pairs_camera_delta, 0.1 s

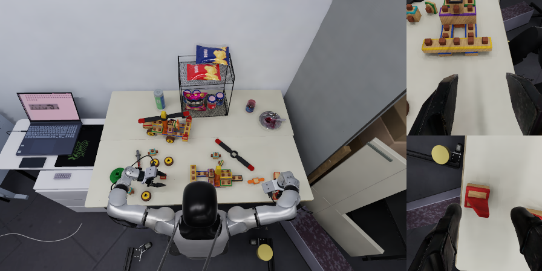R 374 285 1120, 1 56 83, -17 -81 55, 44. L -192 219 1076, 85 26 45, 1 85 -52, 45. Camera 1169, 2 -53 -85

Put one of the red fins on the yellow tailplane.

R: position x=+10 y=+9 z=+1 rotation rx=+0.8 ry=+2.2 rz=+4.4 grip=+1 | L: position x=+0 y=+0 z=+0 grip=+1
